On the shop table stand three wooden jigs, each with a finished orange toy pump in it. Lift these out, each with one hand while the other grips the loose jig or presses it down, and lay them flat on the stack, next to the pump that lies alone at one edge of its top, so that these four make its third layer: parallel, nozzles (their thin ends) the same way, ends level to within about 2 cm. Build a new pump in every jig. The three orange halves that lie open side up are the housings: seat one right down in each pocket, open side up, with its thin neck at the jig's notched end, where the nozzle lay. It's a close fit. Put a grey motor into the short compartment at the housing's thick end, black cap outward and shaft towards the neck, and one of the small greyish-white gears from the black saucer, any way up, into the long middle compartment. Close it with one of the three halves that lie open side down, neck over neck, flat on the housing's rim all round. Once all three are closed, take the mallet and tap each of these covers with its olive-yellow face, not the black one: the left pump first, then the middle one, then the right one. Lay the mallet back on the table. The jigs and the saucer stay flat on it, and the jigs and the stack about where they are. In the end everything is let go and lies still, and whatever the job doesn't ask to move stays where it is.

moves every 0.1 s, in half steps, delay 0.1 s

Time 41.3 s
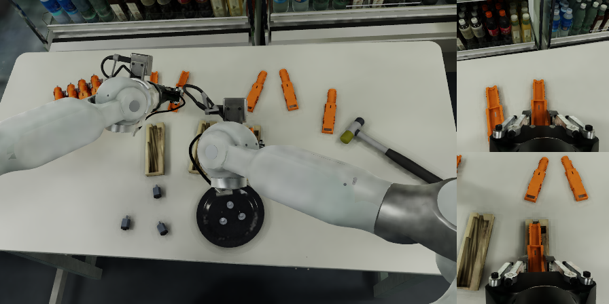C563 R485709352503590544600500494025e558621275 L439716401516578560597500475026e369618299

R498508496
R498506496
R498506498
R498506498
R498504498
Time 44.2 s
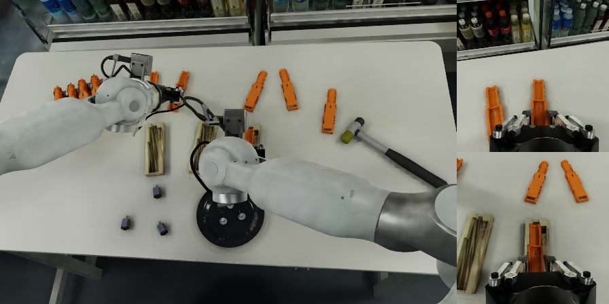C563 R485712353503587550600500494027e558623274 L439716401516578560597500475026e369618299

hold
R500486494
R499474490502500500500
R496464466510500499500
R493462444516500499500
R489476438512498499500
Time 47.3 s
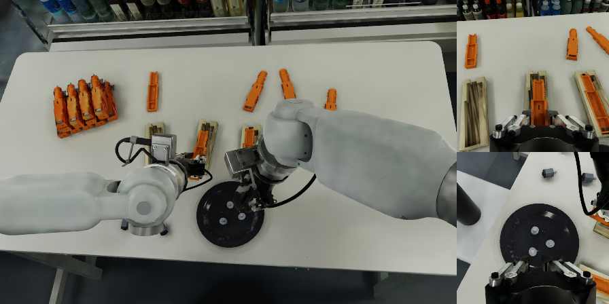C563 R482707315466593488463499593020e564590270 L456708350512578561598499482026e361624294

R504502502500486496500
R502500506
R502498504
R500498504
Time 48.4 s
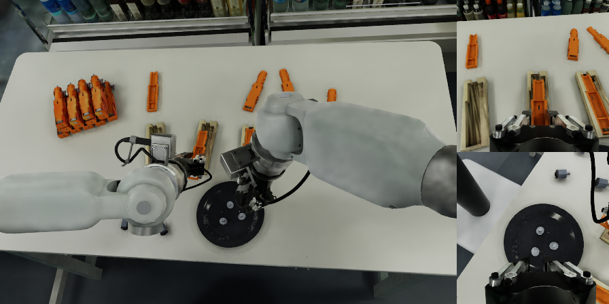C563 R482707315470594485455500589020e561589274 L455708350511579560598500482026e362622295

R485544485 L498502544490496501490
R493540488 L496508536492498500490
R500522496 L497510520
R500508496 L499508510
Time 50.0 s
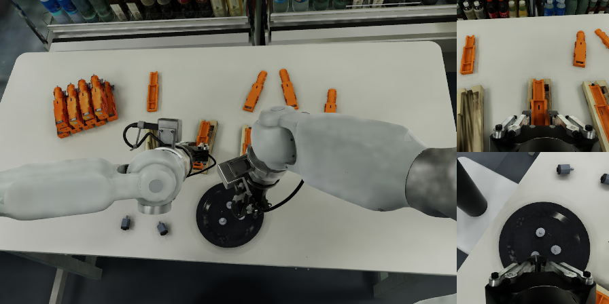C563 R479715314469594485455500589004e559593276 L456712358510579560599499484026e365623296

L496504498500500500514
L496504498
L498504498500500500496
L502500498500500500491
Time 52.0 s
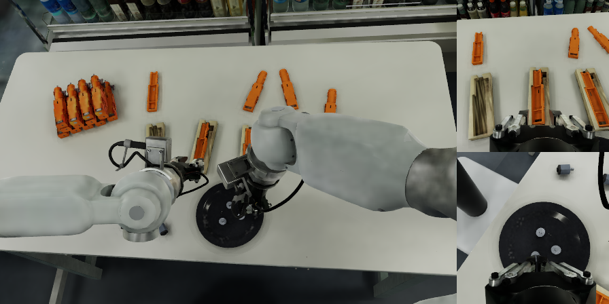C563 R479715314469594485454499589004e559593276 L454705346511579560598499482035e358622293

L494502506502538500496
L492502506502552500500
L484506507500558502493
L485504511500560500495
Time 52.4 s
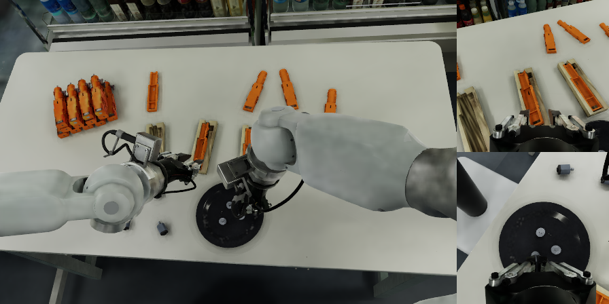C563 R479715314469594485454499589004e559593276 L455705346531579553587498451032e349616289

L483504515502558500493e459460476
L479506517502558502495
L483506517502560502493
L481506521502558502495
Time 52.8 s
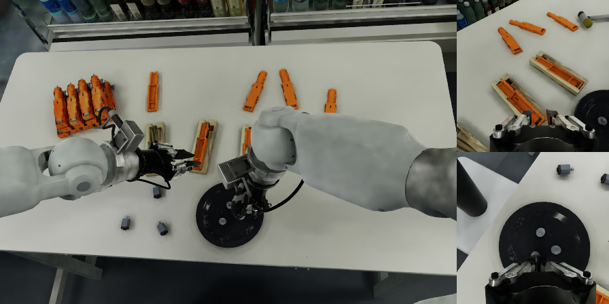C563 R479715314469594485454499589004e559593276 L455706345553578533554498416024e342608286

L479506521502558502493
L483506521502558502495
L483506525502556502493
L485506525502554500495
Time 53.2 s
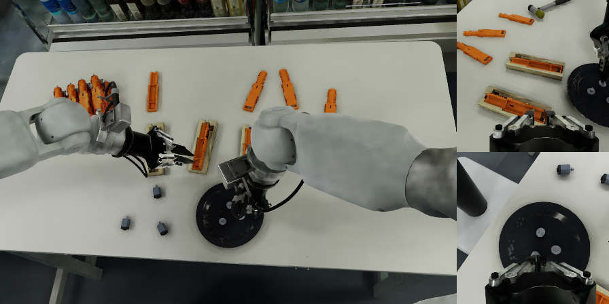C563 R479715314469594485454499589004e559593276 L453707346563577506511498401017e346603289

L487506523502540502500
L489506521502526502500e533516518
L495504510502512500500e514516507
L498502508
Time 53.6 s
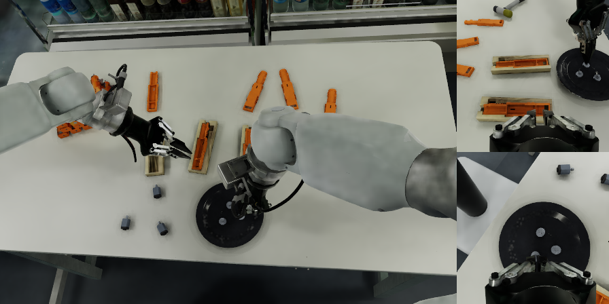C563 R479715314469594485454499589004e559593276 L451708349562578489484499401013e355603295

hold
hold
hold
L510514501500500502500
L516530501
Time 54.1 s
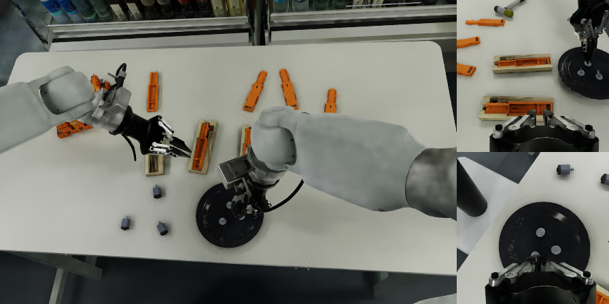C563 R479715314469594485454499589004e559593276 L451708349562578489484499401013e356604295

L516532499
L512526497
L506514500
L502506500
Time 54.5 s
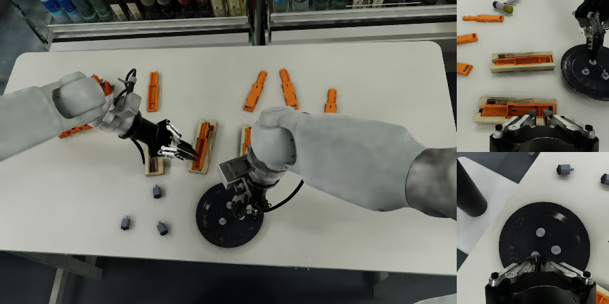C563 R479715314469594485454499589004e559593276 L454713349562578489484499401013e358607296

L498502502500500500487
L498502500500502500487
L500502500500502500495
hold
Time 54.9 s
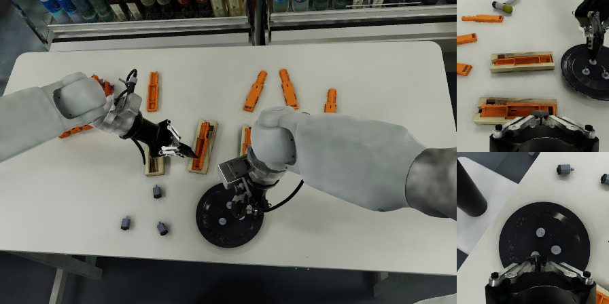C563 R479715314469594485454499589004e559593276 L454713349562578489484499401000e359607296

hold
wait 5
L500498500500500504500
L500496500500500508500
L498494502503500516500
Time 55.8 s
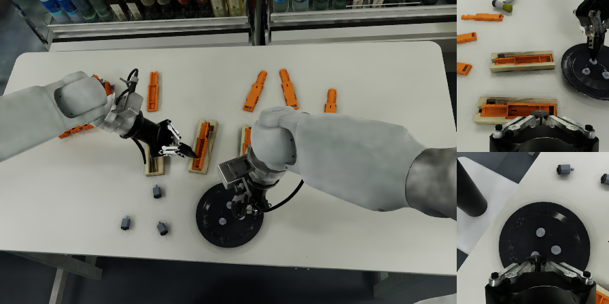C563 R479715314469594485454499589004e559593276 L454713349560579489483499401000e360607297

L500492502505500522500
L504488502507502526500
L504490502506502530500
L504490502505500520500
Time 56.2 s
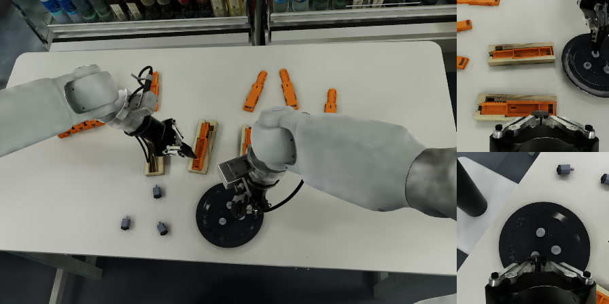C563 R479715314469594485454499589004e559593276 L453713349546588491484498401000e363601299

L504492502502500508500
L496498504
L498496504
L500494504
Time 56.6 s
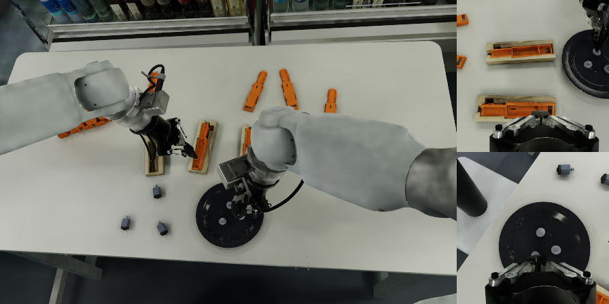C563 R479715314469594485454499589004e559593276 L454713349540591492483498401000e367598300

L500496504
hold
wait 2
L500498500500500500514
L500498500500500500509
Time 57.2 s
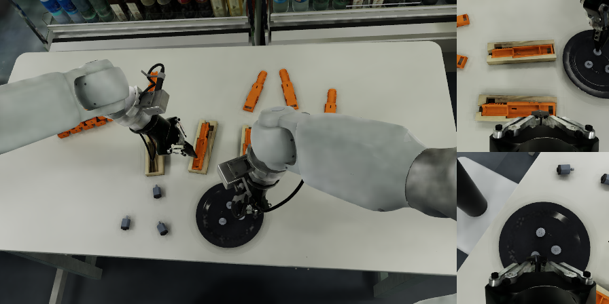C563 R479715314469594485454499589004e559593276 L454712349540591492484498401001e367598300

L500500500500500500507
hold
hold
hold
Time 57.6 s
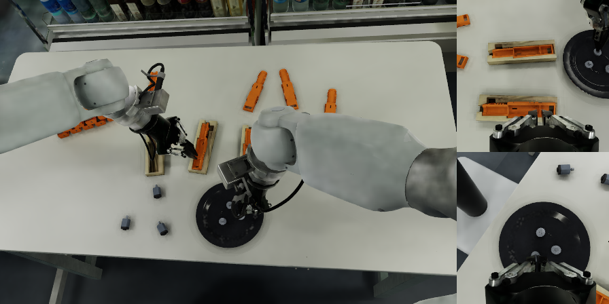C563 R479715314469594485454499589004e559593276 L454712349540591492484499401009e366599300

L502504500500500492500
L504508498499500482500
L500514498499500478500
L500516498497500480500
L502510498497498488500
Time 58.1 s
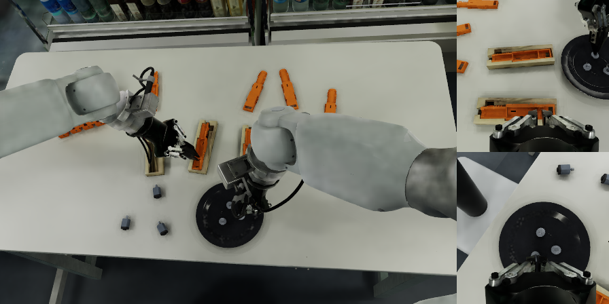C563 R479715314469594485454500589004e559593276 L455714349551586491482500402009e363602298

L500504500
L502500500500500498491
L502500500500500500491
hold
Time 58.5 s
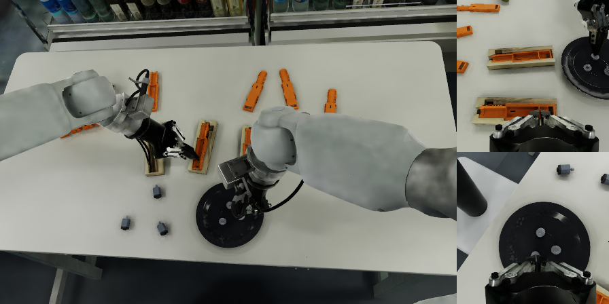C563 R479715314469594485454500589004e559593276 L455714349553584491483500401002e362604298

hold
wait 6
L500498500500500504500
L500496500500500508500
L498494502503500518500
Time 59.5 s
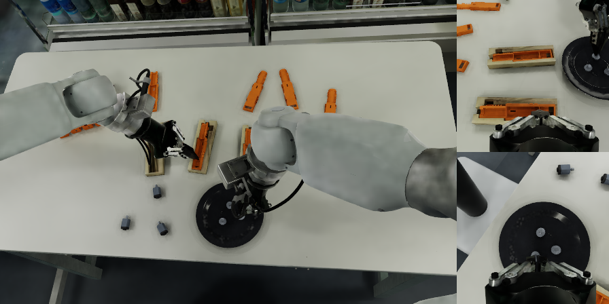C563 R479715314469594485454500589004e559593276 L455714349552585491484499401001e363603298

L498494502505500526500
L500494500506502530500
L498494498506502532500
L500496498505502520500
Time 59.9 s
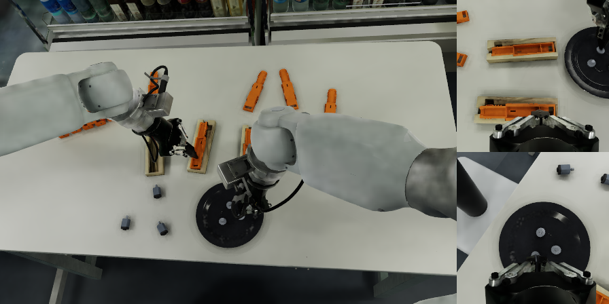C563 R479715314469594485454500589004e559593276 L454714349535593494485499401001e368598300

L502496498502502508500
L494500502
hold
hold
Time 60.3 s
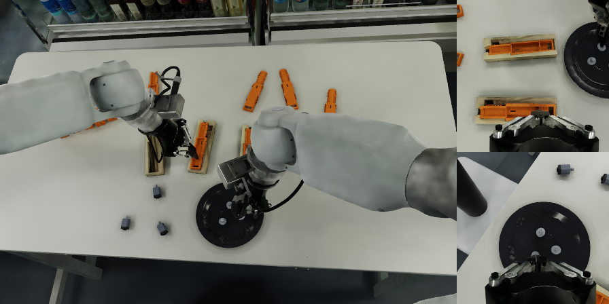C563 R479715314469594485454500589004e559593276 L454713349529596495484500401001e372595302

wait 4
L500502500500500504500
L500504500500498508500
L500504500501498510500
L500504500503500514500
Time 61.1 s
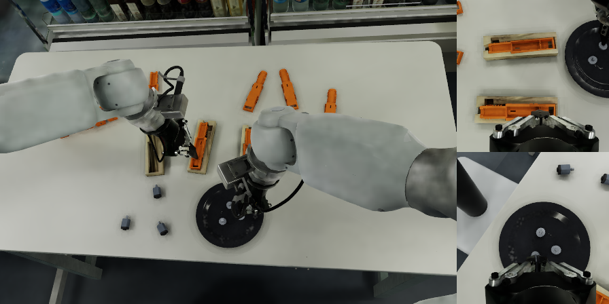C563 R479715314469594485454500589004e559593276 L454714349525597495484499401001e374595302

L500504500503500514500
L500504500503500514500
L498506502503500512500
L502506500500500508500e530486504
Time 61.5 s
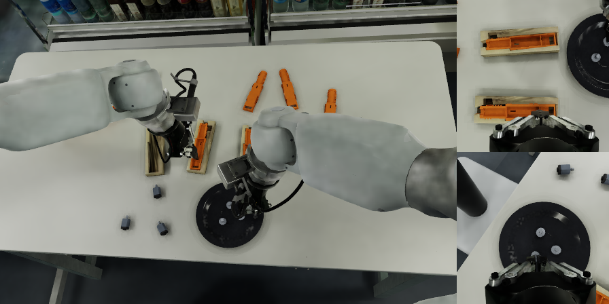C563 R479715314469594485454500589004e559593276 L453715349516599497484500401001e380593303

L500506500500500506500e524488503
L496504504
L498504502
hold
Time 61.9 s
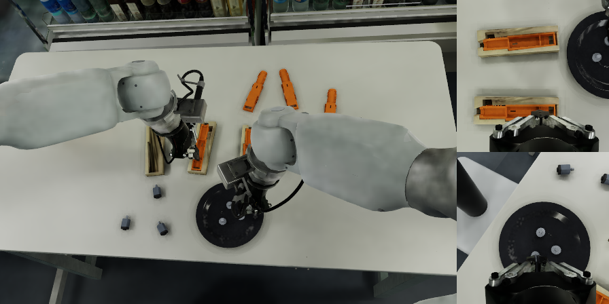C563 R479715314469594485454500589004e559593276 L454715349513599497484499401001e384592304

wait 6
L498500500500500500514
L498500500500500500509
L500500500500500500506
hold
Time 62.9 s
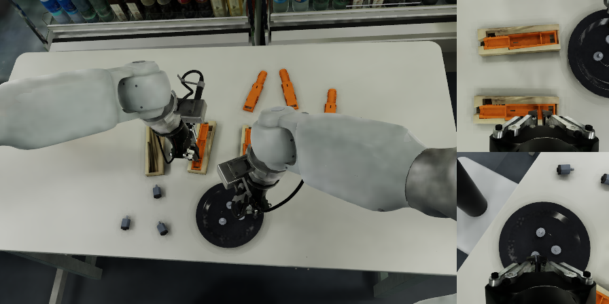C563 R479715314469594485454500589004e559593276 L453716349512599498484500401009e384592304

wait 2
R498478504500502500496
R496456506500506500496
R483454527500532502496 L502476500
R472464543502556502496 L500450500
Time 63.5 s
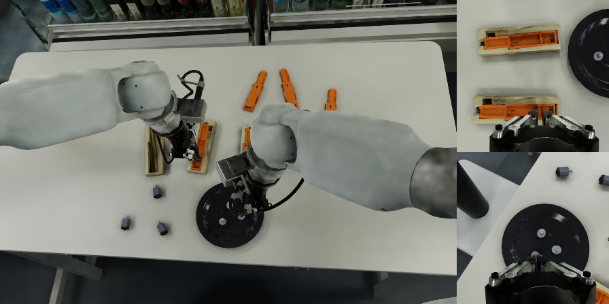C563 R479711314469594486461501592004e560592275 L453715349512599498484500401009e383592303

R470474546502564500496 L487446525506476494508
R466476544502566502496e513524489 L475456549511454487508
R464476546502568502496e510530493 L459468558513444483514e429492482
R464478544500568502496 L463474558513440481511e451472483
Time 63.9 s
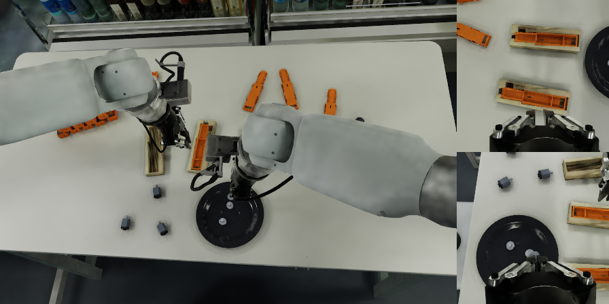C563 R474706324467594503509500600004e562593273 L449706357518598507508505400017e375588301

R462482544500566502496 L455478560515440485515
R466486546502564500496 L449480565515440487510
R475488549504566498496e456476534 L453488561515438483512e457510484
R472492547502566498496e456498536 L459492560515438481508
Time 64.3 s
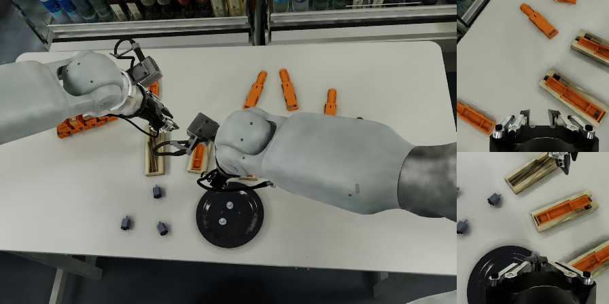C563 R468704333472594519558501582004e557591278 L440702371522594528553513416033e365587298

R466496548502566500496 L459504556513440483505
R465498550502566502496 L463508560515440481500
R466504548500568500496 L463516560515438481500e498534502
R467506552502568500496e424522546 L457520560513436481500e508538506
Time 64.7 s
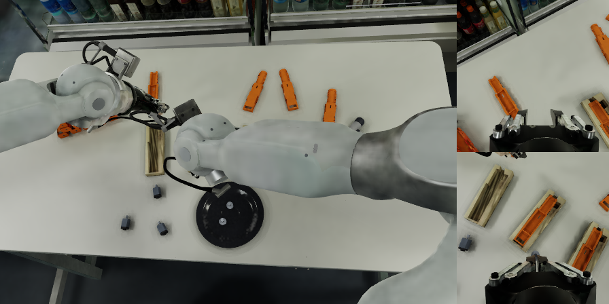C563 R463705342486594530590500543004e546594286 L431702384516586548586511451039e359594297

R465506550502566502496e428536540 L455522562513440485500
R470508548502564502496 L461524560513442483500
R474506539502550502496 L474518545511456487500
R479502529500536502496e467560512 L482512531508470492500
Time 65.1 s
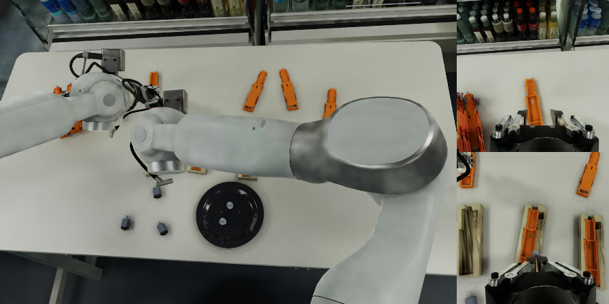C563 R457707351502594534600499497004e533601293 L422707397502580560600503493039e362603298

R489498519500518502496e490548503 L493504516504484496500
R490500507500506504496 L498500506e500514498
R496494504 Le496510498
R496492504
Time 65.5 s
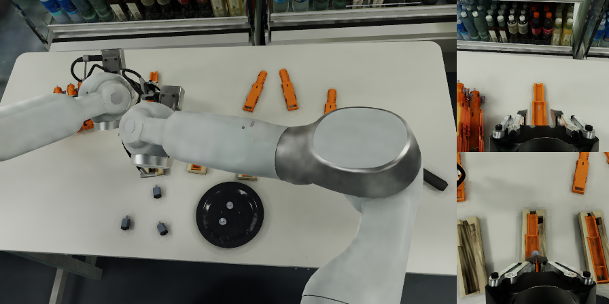C563 R456708353505594534599500485004e529607294 L421708399498578562600501503039e364607298

R496494504
R496494504
R498494504
R498496502
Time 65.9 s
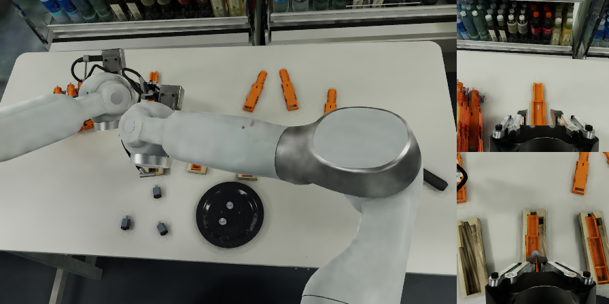C563 R455708354505594534599500485004e529608294 L421708399498578562600501503039e364608298

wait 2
R499506516 L501518514
R500514530 L499534526
R503524522e494540498 L499540516
R504532508e500548494 L496538506
R500534494 L498524500
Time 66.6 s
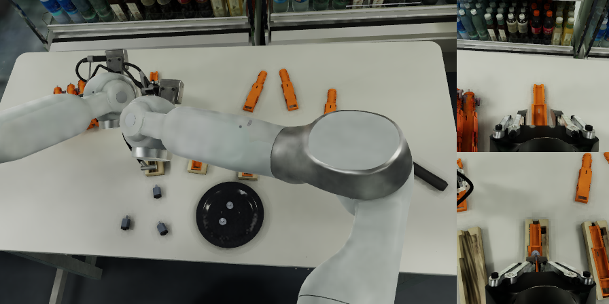C563 R455710358505593535599500485004e528610295 L421713403498578562600500503039e367610299

R502526498 L500510498
R502514498 L502502500500500498473
R502508498e500514498 L502500500500500498473
R500504498e500512498 L502502500500500500481
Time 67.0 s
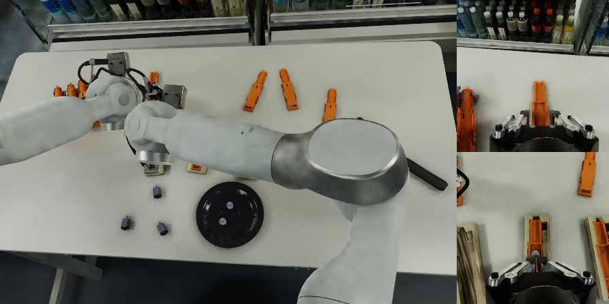C563 R455713358505594535599500485004e527614294 L420715403498578562600500503029e367612299

R500504496 L502502500500500500488
R502504498 L500502500500500500488
R504504498 L500500498500500500488
R502504498498500500514 L500500498
R502502500500500500506 L502500500
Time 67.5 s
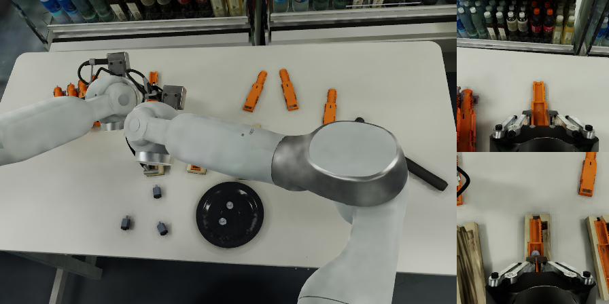C563 R455714358505594534599500485005e528615294 L420715403498578562600500503026e367612299

hold
hold
hold
hold
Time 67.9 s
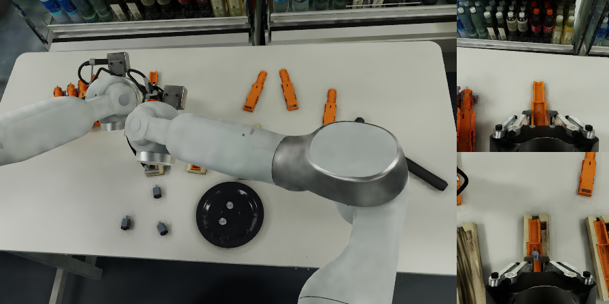C563 R455714358505594534599500485010e528615294 L421715403498578562600500503026e367612299

hold
R498482494
R497466488
R495458480
R493460474
R495478480e508502498
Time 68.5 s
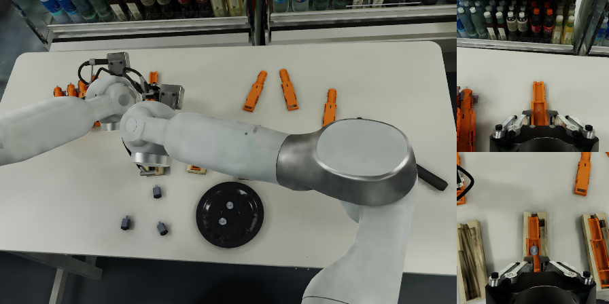C563 R455709354505594534599500485010e530614294 L421715403498578562600500503026e367612299

R496490494e502506498
hold
hold
hold
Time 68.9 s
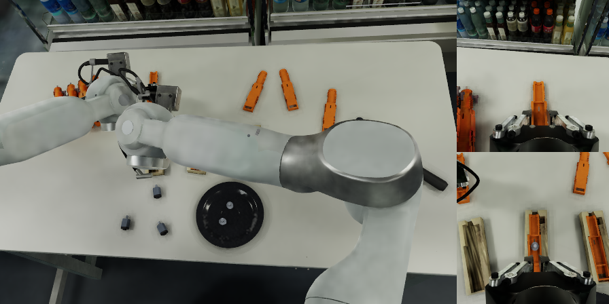C563 R454706353505594535599500485010e531613293 L421715403498578562600500503026e367611299

R503498490498488498500 L500476494
R507494482498478498500 L501450486
R517488471502460500500 L511438437
R520482461502446500500 L518442389502500498490
R523484449500440500505 L530466354498502498490e430500466
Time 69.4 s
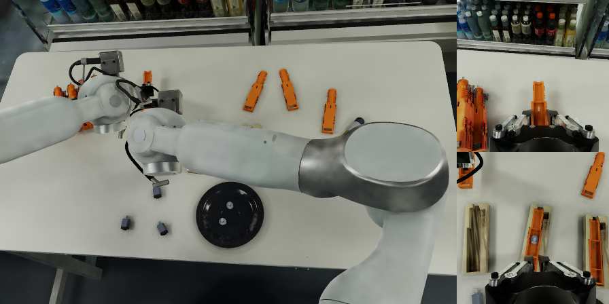C563 R456706348497594534600500508010e538611290 L420706395496578563600501505026e361607297

R519480449500436500505 L534478346498502498490e440518467
R525486447500436500507 L536504346
R523488447500436500505 L532524348498502498490
R525494445500438498500e527394477 L522528381
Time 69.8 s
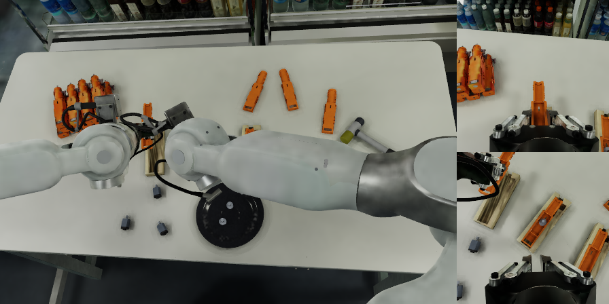C563 R460703338481594529585500553016e552604282 L424703366496578563600500507026e350608291

R529494450500438498500e511386481 L517524411e491530490
R536500454502436496500 L506510458e494520492
R538506454502438496500 L505506484
R529512446498440498500
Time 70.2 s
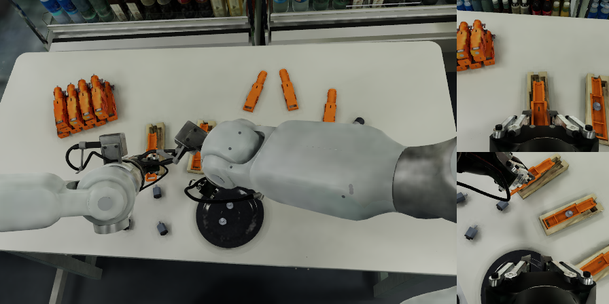C563 R464703327470594518550500587018e556588277 L427708351496579561600501506026e348612290

R527512451498440500500e490444493
R528514455500440500500e482444501 L500496502
R532514462502442498500 L500496502
R525510471502458498500 Le506486506
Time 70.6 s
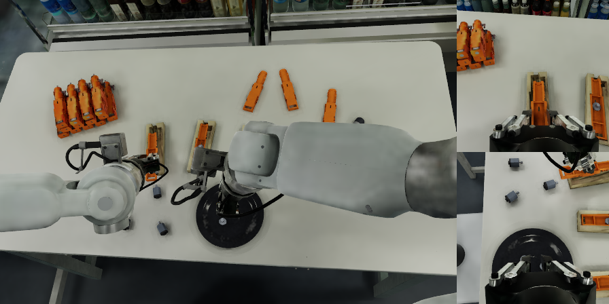C563 R469706315465594502506500600018e556580276 L427707351496579562600501506026e349612290

R517506481502472498500 Le506484506
R508502492500486500500
hold
R502498504
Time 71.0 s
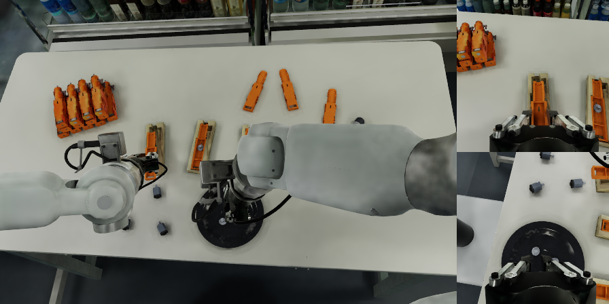C563 R472707311465594496488500599018e555578276 L426707351496579562600500506026e349611290

hold
hold
hold
hold
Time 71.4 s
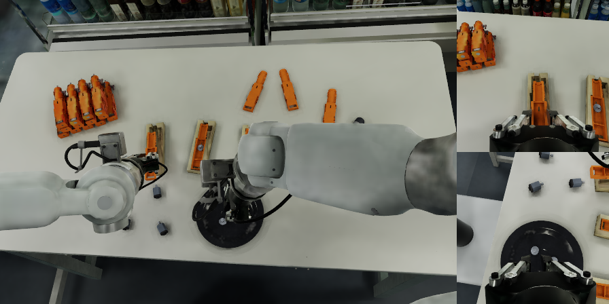C563 R472707311465594496488500599018e555578276 L426707351496579562600500506026e349610290

hold
R490512499 L497504516494498498490
R480524497 L492506532486496499490
R482530495 L488504543490496499490
R486530495 L492506536494498498490
R492526498 L493512516
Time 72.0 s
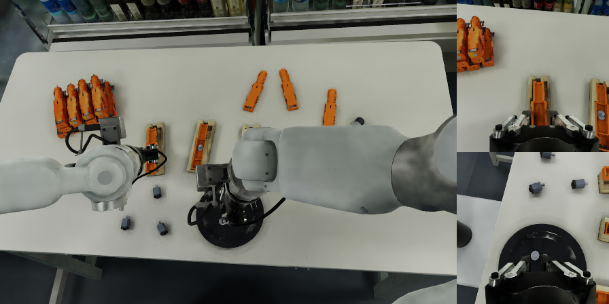C563 R469711311466594496488500599018e553580278 L426709356496583555600500507026e349610291

R496524498 L497508510498498500490
R500514500 L500510502
R500506498 L500510502
R500502500500500500482 L498508502
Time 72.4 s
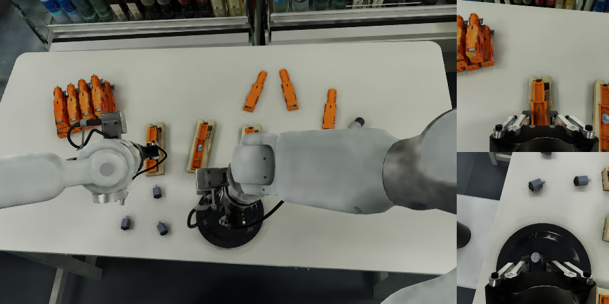C563 R468714311466594496488500599018e552582280 L425711357496584554600500508026e350610291

R500502500500500500482 L498504504
R500502500500500500490 L498502506
L498502508
L498504506506500502490
